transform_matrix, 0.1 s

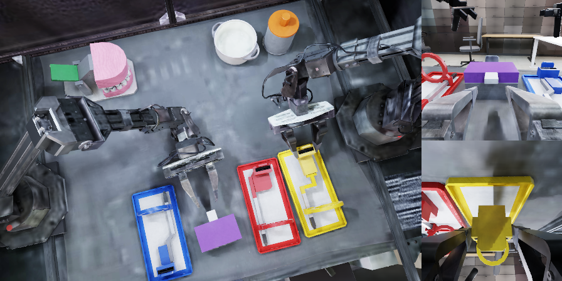R -36 -246 63, -71 -5 -70, 5 -100 1, 44. L -98 21 56, -99 -10 -4, -10 99 0, 37. Camera -159 20 887, 24 -5 -97, -23 -97 -1
right matrix: 0.701 0.052 -0.711 -0.036 0.026 -0.999 -0.048 -0.246 -0.712 0.015 -0.702 0.063; gripper: 0.044
left matrix: -0.040 -0.103 -0.994 -0.098 -0.004 0.995 -0.103 0.021 0.999 -0.001 -0.040 0.056; gripper: 0.037

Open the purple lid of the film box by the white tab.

right matrix: 0.702 0.052 -0.711 -0.036 0.026 -0.999 -0.047 -0.246 -0.712 0.015 -0.702 0.063; gripper: 0.000
left matrix: -0.041 -0.104 -0.994 -0.098 0.004 0.995 -0.104 0.020 0.999 -0.008 -0.041 0.058; gripper: 0.038
